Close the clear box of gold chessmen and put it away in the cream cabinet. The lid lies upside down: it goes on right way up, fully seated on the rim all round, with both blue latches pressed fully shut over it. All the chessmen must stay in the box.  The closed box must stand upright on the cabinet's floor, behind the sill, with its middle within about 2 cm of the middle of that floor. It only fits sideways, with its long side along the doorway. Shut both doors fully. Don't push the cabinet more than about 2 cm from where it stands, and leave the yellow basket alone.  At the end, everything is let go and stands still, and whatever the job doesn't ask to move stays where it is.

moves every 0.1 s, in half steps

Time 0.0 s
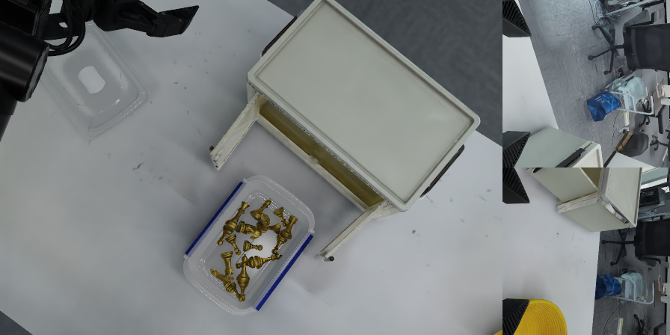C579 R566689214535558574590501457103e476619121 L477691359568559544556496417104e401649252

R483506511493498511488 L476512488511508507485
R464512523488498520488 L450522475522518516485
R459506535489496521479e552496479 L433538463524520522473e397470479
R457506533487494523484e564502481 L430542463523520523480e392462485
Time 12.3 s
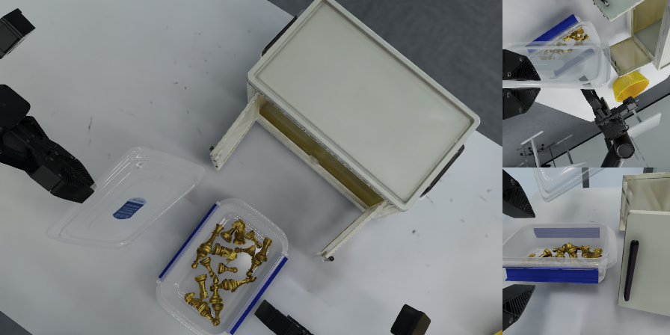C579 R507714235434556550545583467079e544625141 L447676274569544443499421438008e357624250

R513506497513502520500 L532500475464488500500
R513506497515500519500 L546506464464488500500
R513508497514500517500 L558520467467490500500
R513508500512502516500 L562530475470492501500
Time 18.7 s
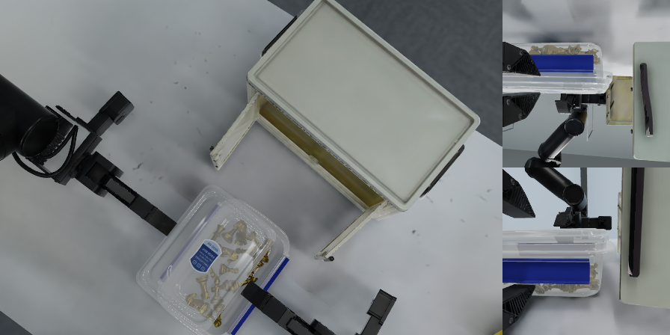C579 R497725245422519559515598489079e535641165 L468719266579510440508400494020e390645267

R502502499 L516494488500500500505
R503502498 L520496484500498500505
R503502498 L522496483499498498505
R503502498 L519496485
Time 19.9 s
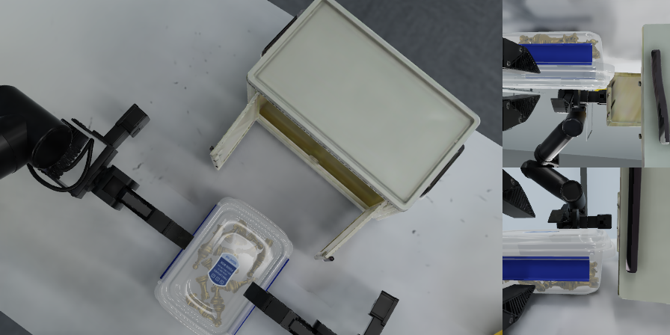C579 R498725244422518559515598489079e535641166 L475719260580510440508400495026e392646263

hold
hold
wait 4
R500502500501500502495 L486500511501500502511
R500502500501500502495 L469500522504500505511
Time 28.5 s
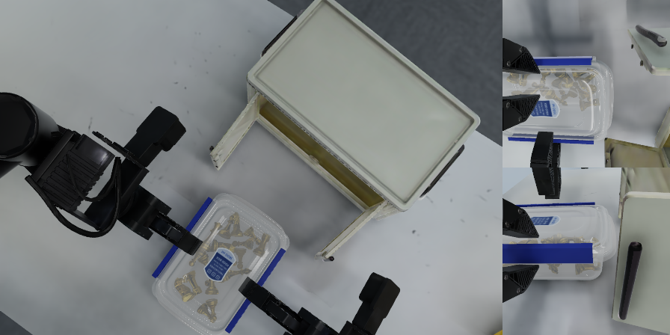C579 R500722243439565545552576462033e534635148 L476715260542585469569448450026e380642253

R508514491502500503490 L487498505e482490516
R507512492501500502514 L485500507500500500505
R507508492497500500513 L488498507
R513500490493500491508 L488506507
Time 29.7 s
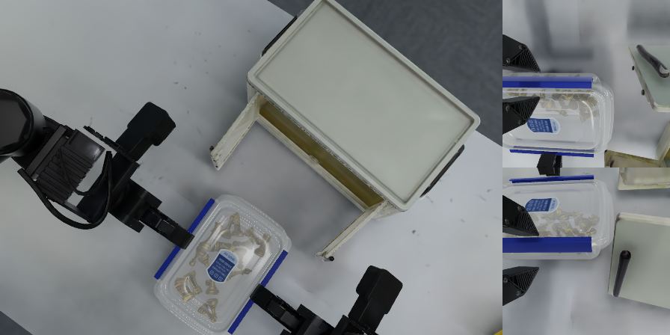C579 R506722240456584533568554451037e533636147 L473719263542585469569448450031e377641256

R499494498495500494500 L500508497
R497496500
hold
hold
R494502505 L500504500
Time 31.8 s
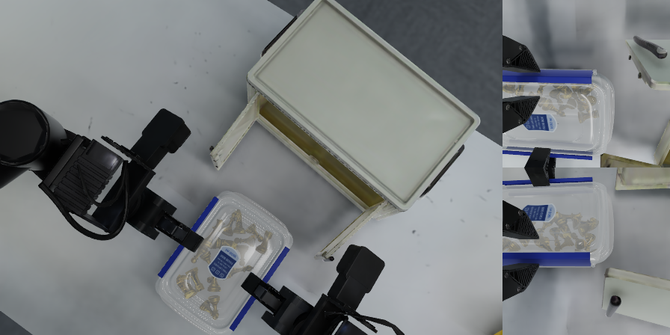C579 R503720244463589528572547448030e529639151 L476719262538589474573454449029e382643253

R455476517507498512500 L530474467491502489500
R454476519507498512500 L530474467491502489500
R455476520508498514500 L531474468490502490500
R454476519508498514500 L530474467490502490500
R455476517507498512500 L530476467491502489500
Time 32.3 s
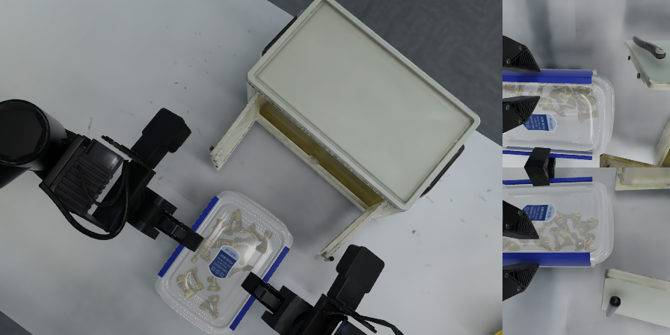C579 R503720244463589528572546448030e529639151 L476719262538589474573454449029e382643253

R455476517507498512500 L530476467491502489500
R455476517508498514500 L530476467491502489500
R455476517508498514500 L530474467491502489500
R455476517505498513500 L530474467490502490500
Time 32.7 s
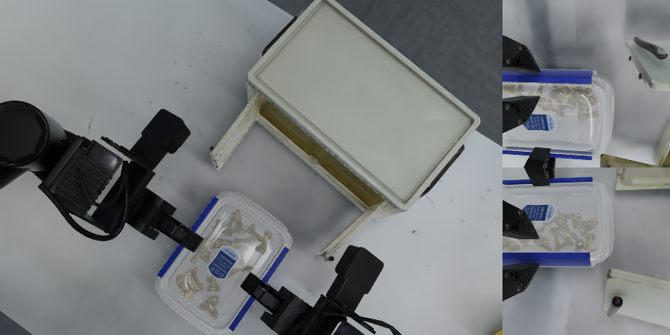C579 R503721244463589528572546448030e528639151 L476719262538589474573454449029e382643253

R456474519505498513500 L531474468489502489500
R456476519508498514500 L531476468490502487500
R454476519508498514500 L530476467491502489500
R452476517507498515500 L529474465491502489500
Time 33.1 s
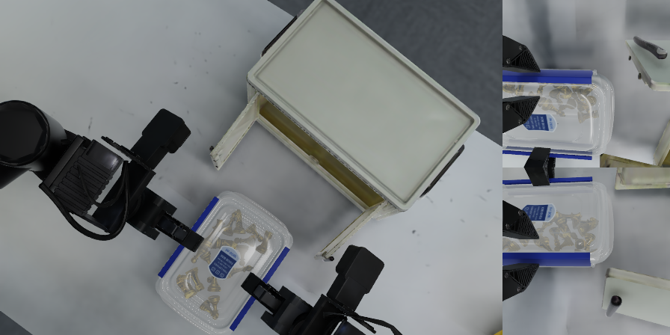C579 R503721244464589528572546448030e528639151 L476720262538589474573454450029e382643253

R454474519507498515500 L530474467491502489500
R455474517508498514500 L530474467491502489500
R455474517508498514500 L530474467490502490500
R454474519508498514500 L530474467490502490500
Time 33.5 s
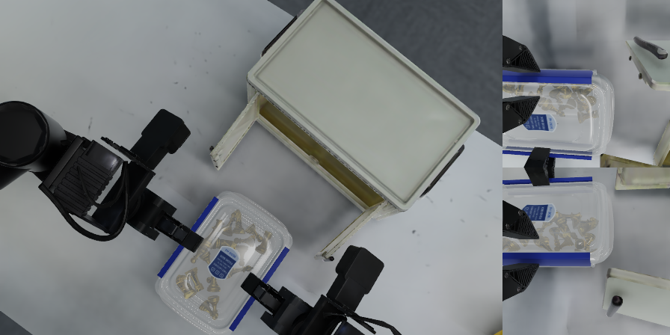C579 R503721244463589529572546448030e528639151 L476719262538589474573454450029e382643253

R456474519508498514500 L531474468491502489500
R456476519505498513500 L530476467490502487500
R456476519505498513500 L530476467490502487500
R454476519508498514500 L528474468490502490500
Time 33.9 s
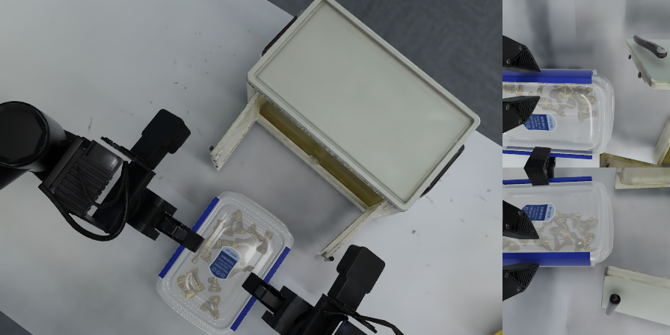C579 R503721244464589528572546448030e529639151 L476719262538589474573454450029e382643253

R452476520508498514500 L528474468490504490500
R454474519508498514500 L528476468491504489500
R454474519508498514500 L530476467491502489500
R454474519508498514500 L530476467491502489500
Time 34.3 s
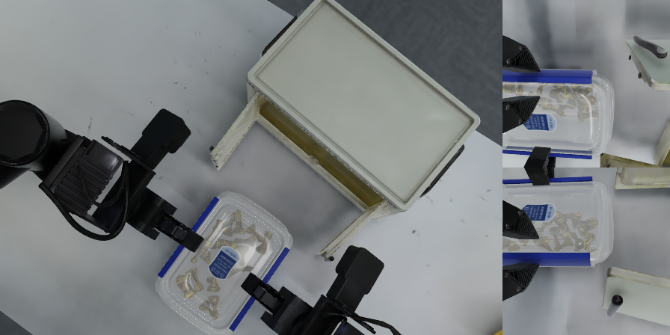C579 R503721244464589528572546448030e528639151 L476719262538589474573454449029e382643253

R455474520508498514500 L530474467491502489500
R455474520508498514500 L530474467491502489500
R455474520507498515500 L530474467490502490500
R456474519507498515500 L530474467490502490500
R456474519508498514500 L530476467491502489500
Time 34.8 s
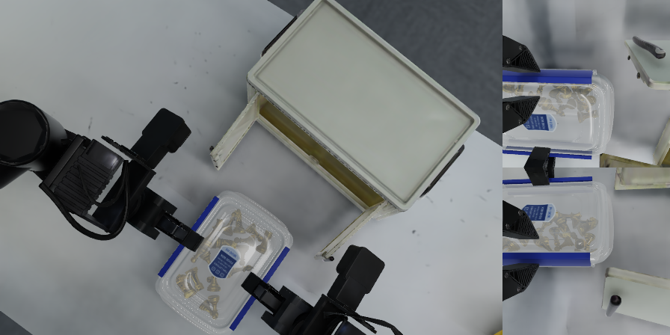C579 R503721244463589528572546448030e528639151 L476719262538589474573454450029e382643253

R455476517507498512500 L530476467491502489500
R455476517507498512500 L530476467491502489500
R456474519508498514500 L530476467491502489500
R455474520508498514500 L530476467490502490500
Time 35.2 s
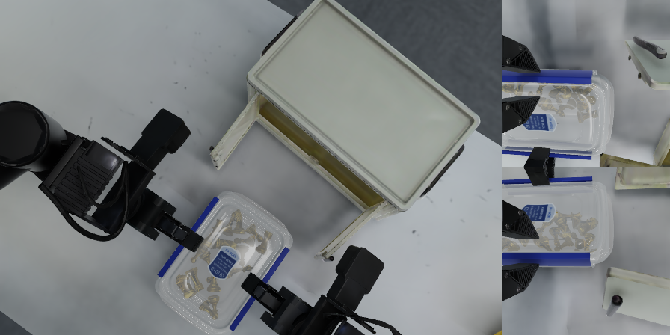C579 R503721244463589528572546448030e528639151 L476719262538589474573454450029e382643253

R456474519508498514500 L530476467490502490500
R456474519508498514500 L530474467490502487500
R455476517508498514500 L530476467490504487500
R454474519508496514500 L530474467491504489500
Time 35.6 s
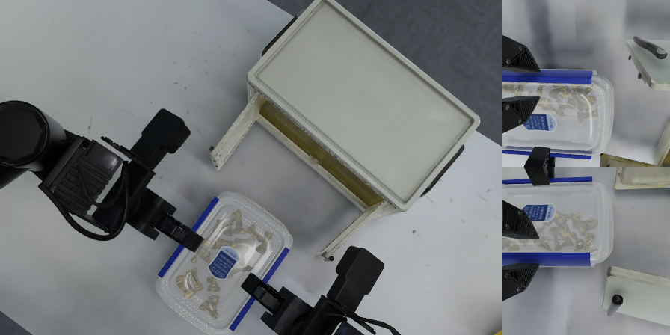C579 R503721244463589529572546448030e528639151 L476719262538589474573454449029e382643253

R455474520505498513500 L530474467490502490500
R455474520505498513500 L530474467490502490500
R454476519508498514500 L530476467491502489500
R452476517508498514500 L529476465491502489500
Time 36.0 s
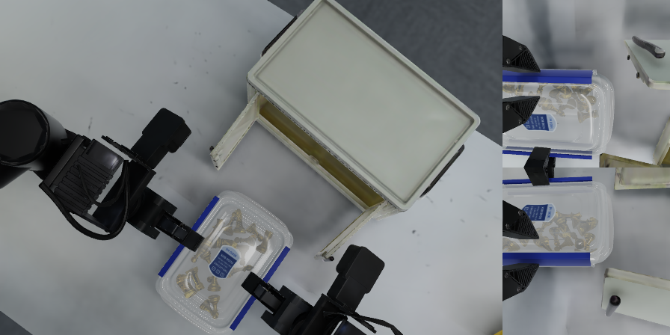C579 R503721244464589528572546448030e528639151 L476719262538589474573454449029e382643253

R454476516508498514500 L529476465490502490500
R456474519508496514500 L530474467490502490500
R456474519508496514500 L530474467490502487500
R455476517507498515500 L530476467490502487500
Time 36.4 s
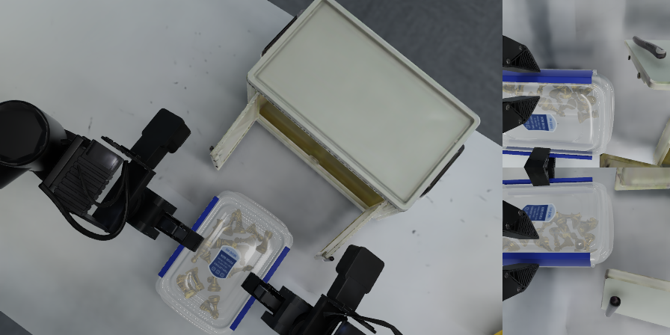C579 R503720244464589529572546448030e528639151 L476719262538589474573454450029e382643253

R455476517507498515500 L530476467490502490500
R454476519507498515500 L530474467490502490500
R454476519507498512500 L530476467491504489500
R452476517505498513500 L529476465491504489500
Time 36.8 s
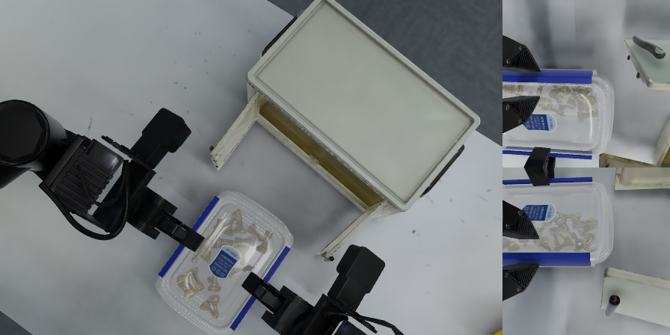C579 R503720244464589528572546448030e529639151 L476719262538589474573454450029e382643253

R452476517507498515500 L529476465491502489500
R452476517508498514500 L527476466490502490500
R454476519508498514500 L527476466490502490500
R454476519508498514500 L530474467491502489500
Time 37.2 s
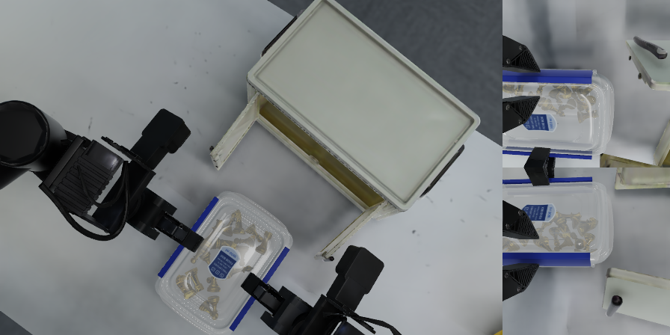C579 R503721244464589528572546448030e528639151 L476719262538589474573454450029e382643253

R454474519508498514500 L530474467491502489500
R455474517507498515500 L530474467491504489500
R456474519507498515500 L531474468491502489500
R456474519508498514500 L530474467491502489500
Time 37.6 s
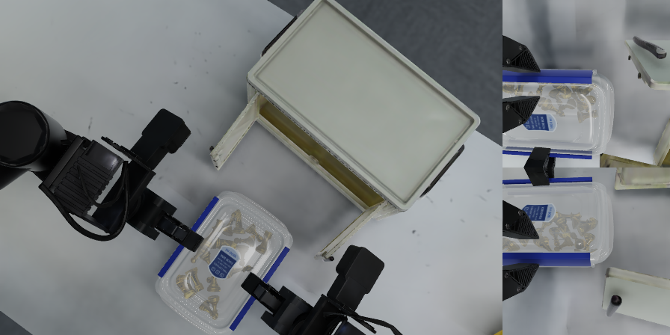C579 R503721244463589528572546448030e528639151 L476719262538589474573454449029e382643253

R455474517508498514500 L530476467490502490500
R455474517508498514500 L530476467489502489500
R456474519507498512500 L530476467490502487500
R456474519507498512500 L530474467491502489500
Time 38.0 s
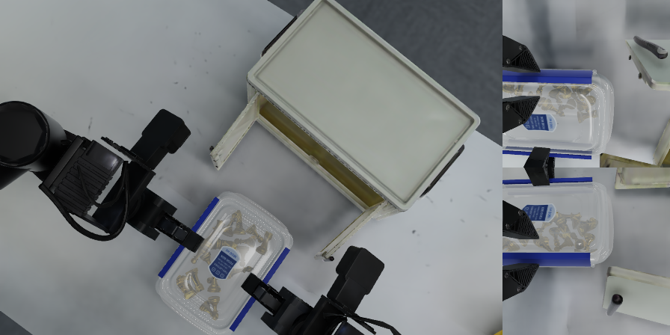C579 R503721244464589528572546448030e528639151 L476720262538589474573454450029e382643253

R455474520507498515500 L528474468491504489500
R454476519507498515500 L528474468490504490500
R454476519508498514500 L528476468490502490500
R454476519508498514500 L528476468491502489500
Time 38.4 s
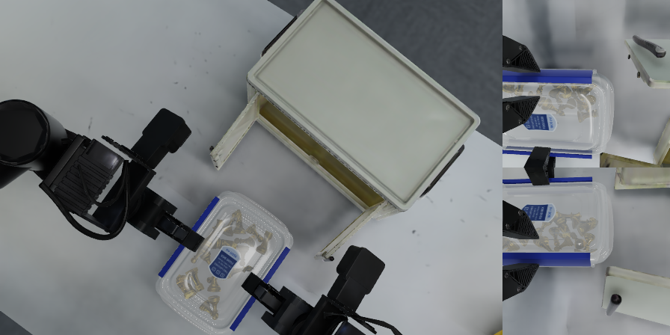C579 R503721244464589529572546448030e528639151 L476719262538589474573454450029e382643253

R454476519508496514500 L528476468491502489500
R455474520508496514500 L528476468491502489500
R454474519507498515500 L528476468490502490500
R452476517507498515500 L528476468490502490500
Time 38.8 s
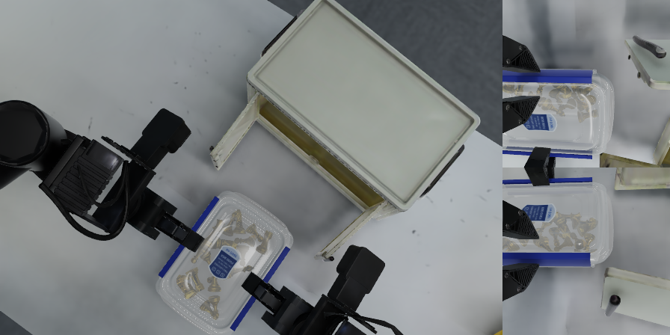C579 R503721244463589529572546448030e529639151 L476719262538589474573454450029e382643253

R454476519507498515500 L528476468491502489500
R454476519505498513500 L530476467491502489500
R452476517507498512500 L528476468491502489500
R452476517508498514500 L528476468490502490500
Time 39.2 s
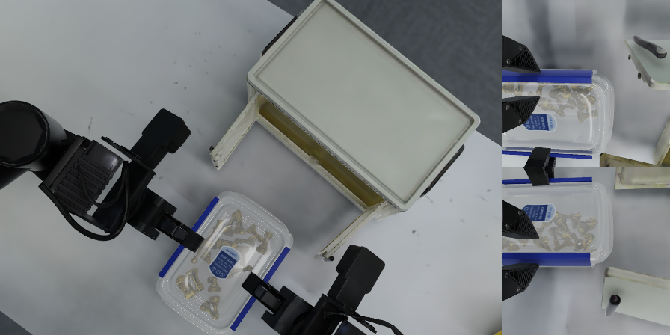C579 R503721244464589528572546448030e528639151 L476719262538589474573454450029e382643253

R454476519508498514500 L528474468490502490500
R454474519507498515500 L530474467491502489500
R454476519507498515500 L530474467491502489500
R455476517508498514500 L530476467491502489500
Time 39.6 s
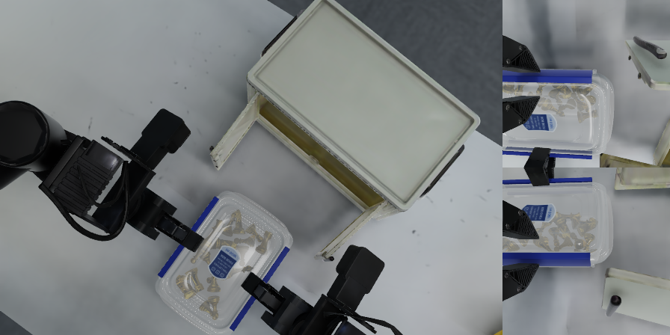C579 R503721244463589528572546448030e528639151 L476719262538589474573454450029e382643253

R455476517508498514500 L530476467491502489500
R455474517508498514500 L530474467491502489500
R455474517505498513500 L530474467489502489500
R456474519505498513500 L531474468489502489500
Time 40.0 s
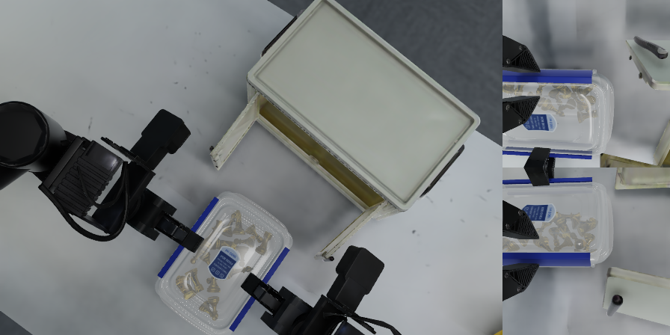C579 R503720244464589528572546448030e528639151 L476719262538589474573454450029e382643253

R455476520508498514500 L531474468491502489500
R454476519508498514500 L528476468491504489500
R454476519508498514500 L528476468491504489500
R454476519508498514500 L530474467491502489500
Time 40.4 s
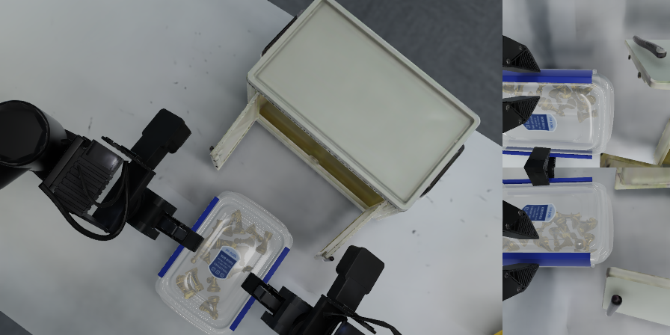C579 R503721244464589529572546448030e528639151 L476719262538589474573454449029e382643253

R454476519508498514500 L530476467490502490500
R455474520507498515500 L530476467490502490500
R456474519507496515500 L530474467491502489500
R455474517507496512500 L530474467491502489500
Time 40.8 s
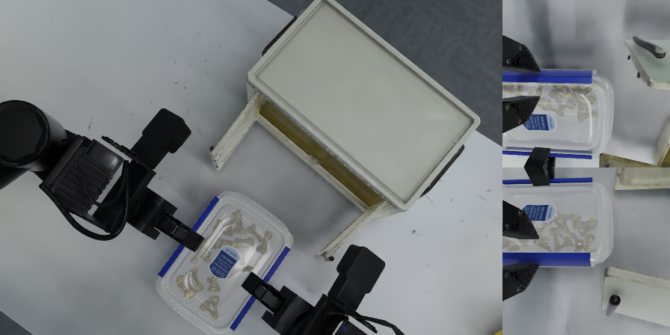C579 R503720244463589528572546448030e529639151 L476719262538589474573454450029e382643253

R454476519507498512500 L529476465491502489500
R452476517508498514500 L529476465490502490500
R454476519508498514500 L530476467490502490500
R454476519505498513500 L530476467489504489500
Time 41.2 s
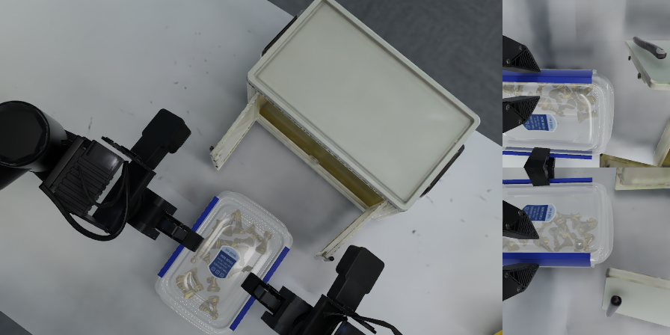C579 R503721244463589528572546448030e528639151 L476719262538589474573454450029e382643253

R455476517505498513500 L530476467490504487500
R454476519508498514500 L530474467491502489500
R452476517508498514500 L527474466491502489500
R454476519508498514500 L529474465490502490500
